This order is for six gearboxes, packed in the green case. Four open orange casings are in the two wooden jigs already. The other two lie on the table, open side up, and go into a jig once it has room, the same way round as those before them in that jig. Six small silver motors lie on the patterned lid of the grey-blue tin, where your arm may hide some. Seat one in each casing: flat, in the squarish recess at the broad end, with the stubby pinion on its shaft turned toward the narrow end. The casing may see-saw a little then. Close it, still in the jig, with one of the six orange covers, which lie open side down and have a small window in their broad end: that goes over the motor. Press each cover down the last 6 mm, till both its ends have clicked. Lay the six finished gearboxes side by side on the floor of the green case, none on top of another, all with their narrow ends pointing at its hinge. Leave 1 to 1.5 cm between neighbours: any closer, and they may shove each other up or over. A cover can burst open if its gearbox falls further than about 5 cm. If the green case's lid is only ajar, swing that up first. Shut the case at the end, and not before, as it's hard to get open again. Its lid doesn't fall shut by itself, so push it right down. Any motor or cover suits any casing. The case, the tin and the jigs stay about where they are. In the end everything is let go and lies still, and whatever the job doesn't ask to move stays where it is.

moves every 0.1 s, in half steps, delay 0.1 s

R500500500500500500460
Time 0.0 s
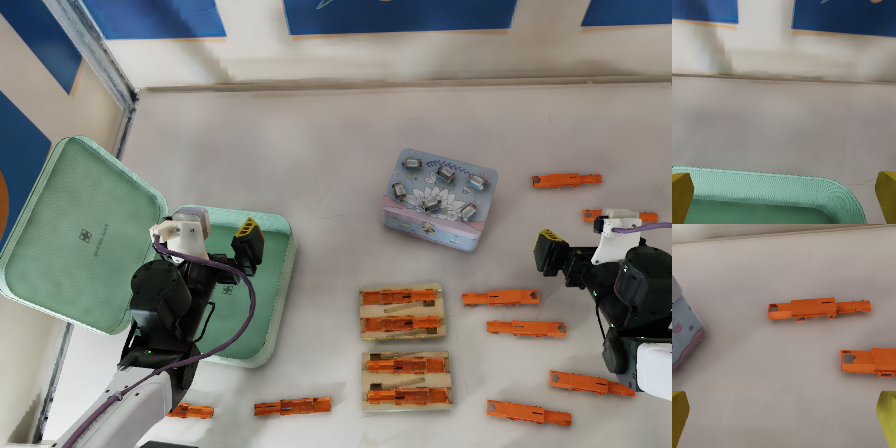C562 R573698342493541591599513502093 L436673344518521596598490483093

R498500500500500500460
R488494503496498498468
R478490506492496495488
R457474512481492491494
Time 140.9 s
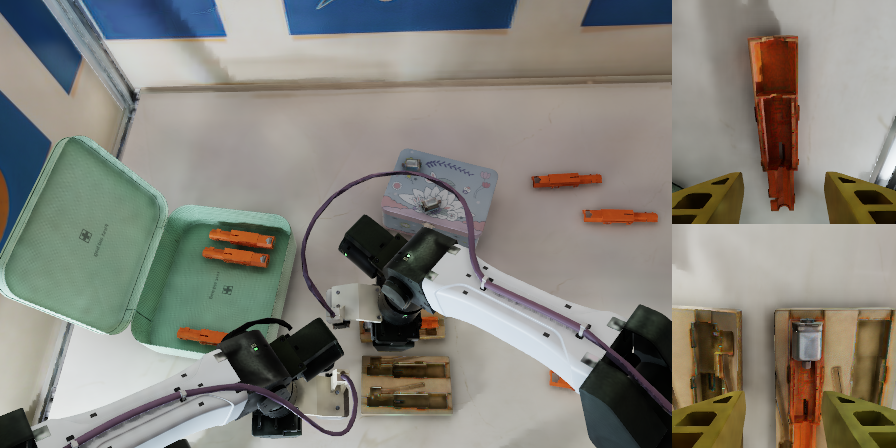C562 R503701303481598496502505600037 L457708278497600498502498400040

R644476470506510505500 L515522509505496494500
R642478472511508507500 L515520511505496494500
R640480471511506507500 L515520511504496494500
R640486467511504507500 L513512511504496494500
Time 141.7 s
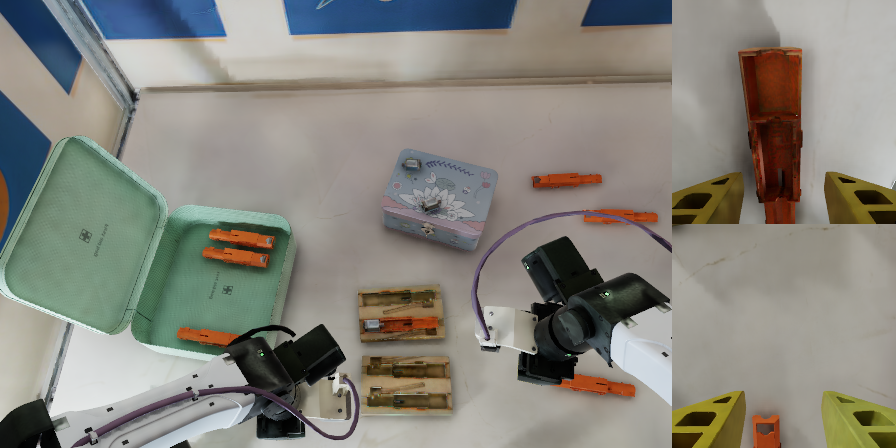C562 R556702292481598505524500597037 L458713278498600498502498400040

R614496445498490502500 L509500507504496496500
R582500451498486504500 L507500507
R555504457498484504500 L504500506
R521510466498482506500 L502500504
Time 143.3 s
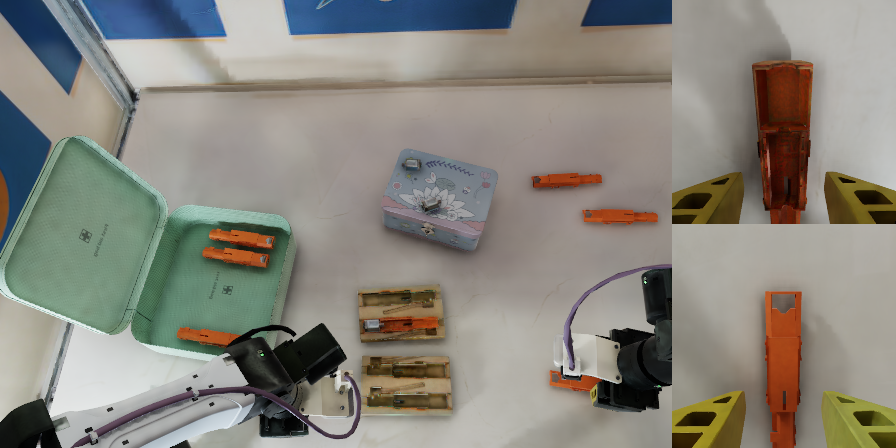C562 R572705285480598504520500598037 L459713279500600500503500400040

R500500494
R500500496
R500500496
R500500496
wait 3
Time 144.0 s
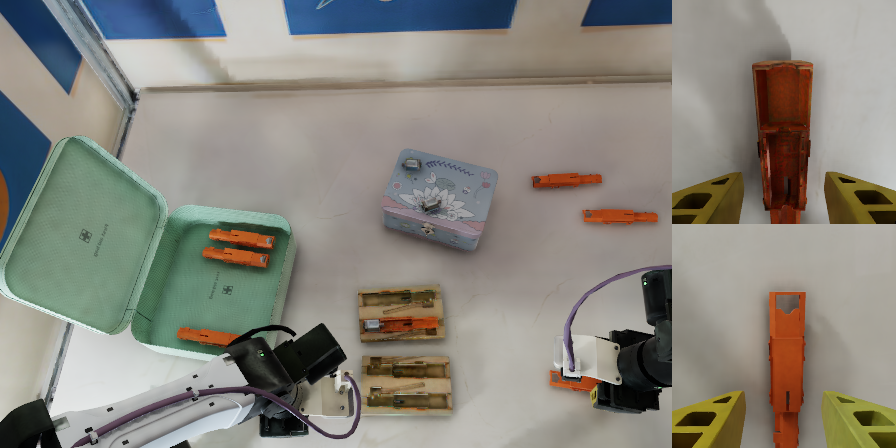C562 R571705284480598504519500598037 L459713279500600500503500400040

hold
hold
R502504502 L500500498500502500471
R504508502 L500498500500502500471
R508518503 L500498500500500500484
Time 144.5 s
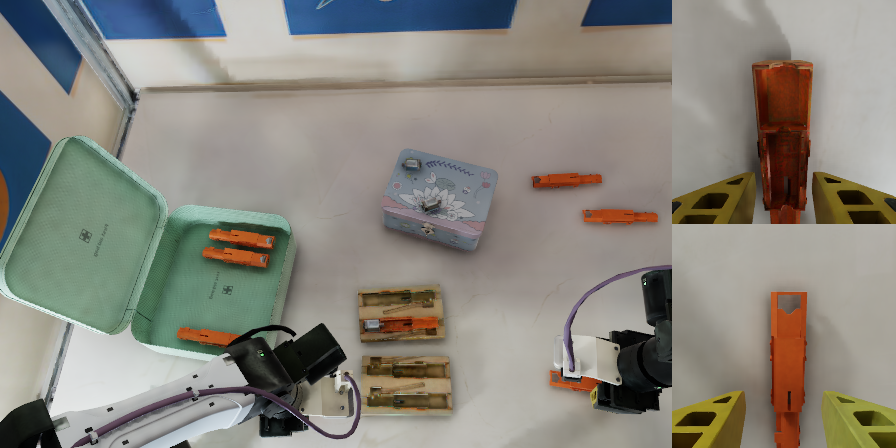C562 R571705284479598503519501598037 L459713279500600500503500400022

R512528505 L500498500500500500490
R513532511 L500498500500500500490
R509534515 L500498500500500500490
R505534518 L500488500
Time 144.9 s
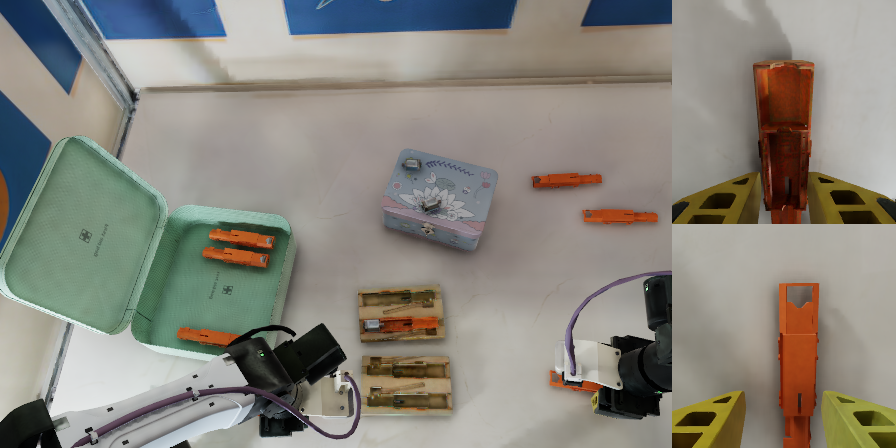C562 R572708283479598502521503598037 L459713279500600500503500400022

R505532518 L500478500
R505522518 L502452500
R505514518 L504430502
R505510516 L520432504502502500490
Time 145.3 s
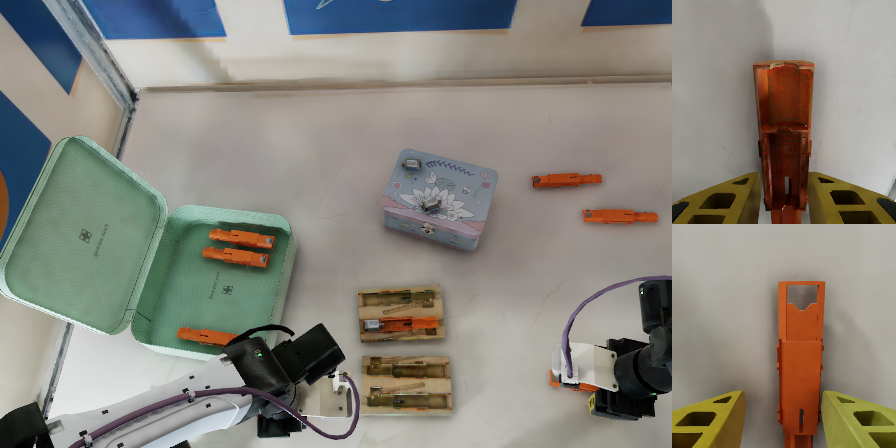C562 R572711283479598502520502598037 L459709279500600500503500400022

R505508514 L528452502502502502490
R505508512 L558470497505504508490
R503508510 L588478499509504511490
R502504506 L625480506515504513490
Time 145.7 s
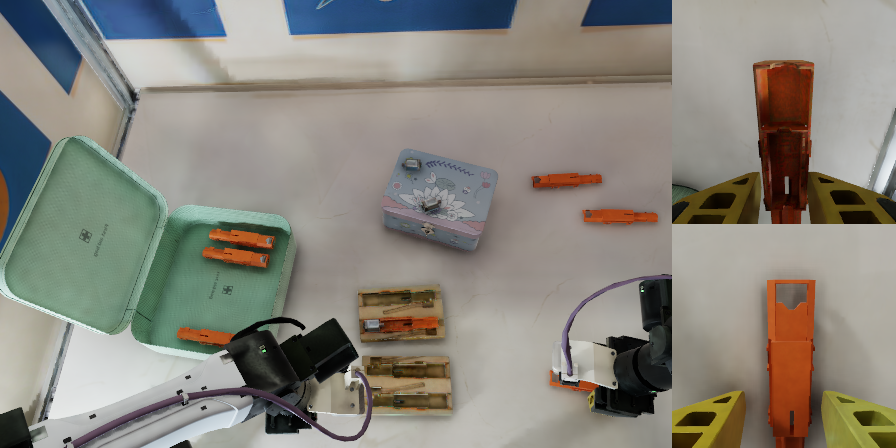C562 R573712284479598503520501598037 L468703279500600502498502400022

R500502504 L643478513521500512490
L646478516523498512490
L638478517523498512490
L603484514521496512490
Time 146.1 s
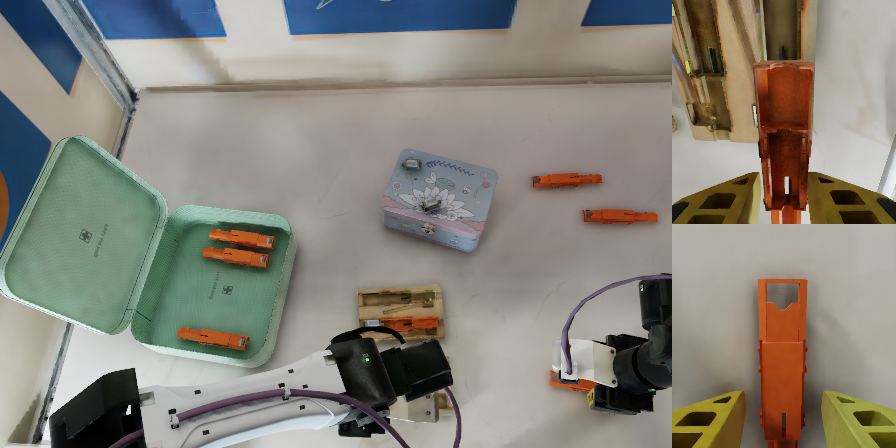C562 R573712285480598504520500598037 L494700280497599512493511401022

L575492512517496515490
L535512507511496515490
L513530507509496513490
L496536504505498512490
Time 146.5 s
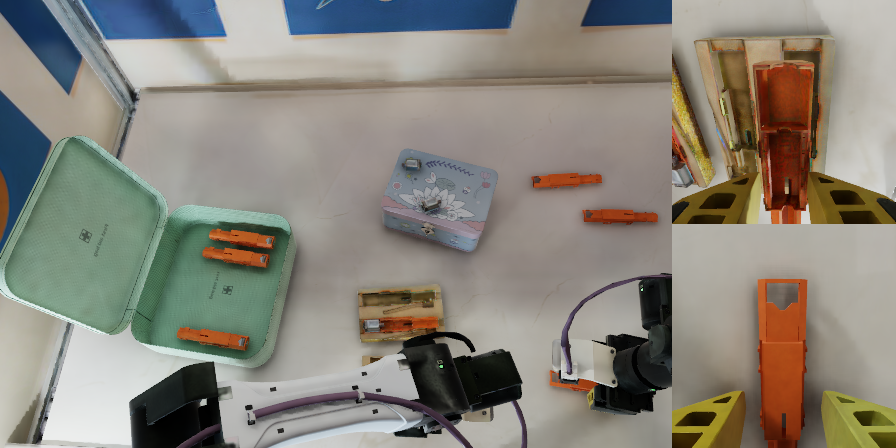C562 R573712285480598504520500598037 L504700281494598517493517402022

L496534502505498508490
L498530500504498506490
L500526500504498506490
L504522502
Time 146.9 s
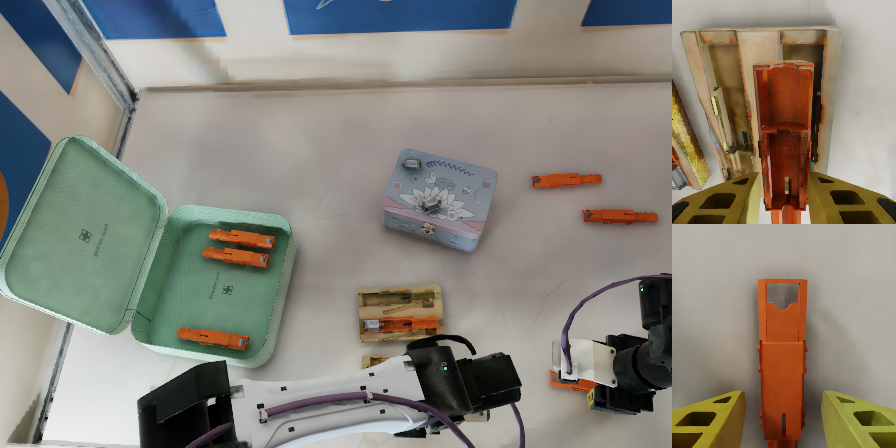C562 R573712285480598504520500598037 L503702281492598518493517402022

L506520502
L506518502
L506518502
L506514502
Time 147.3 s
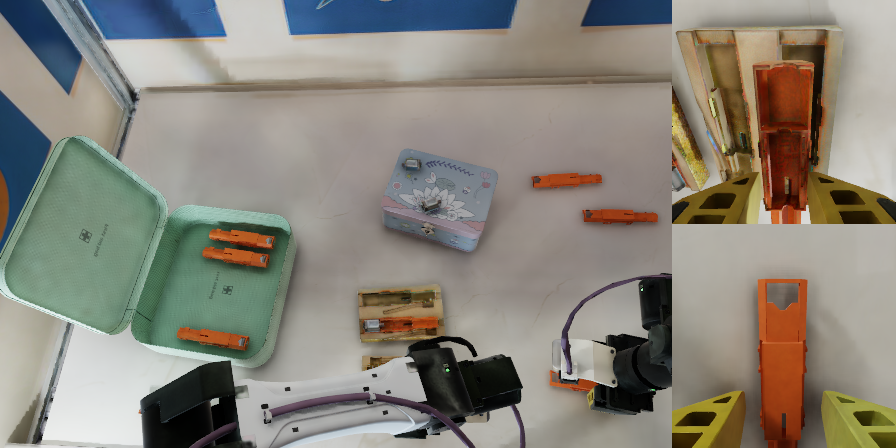C562 R573712285480598504520500598037 L504704281490598519493518402022

L504508502
L504500502
hold
hold
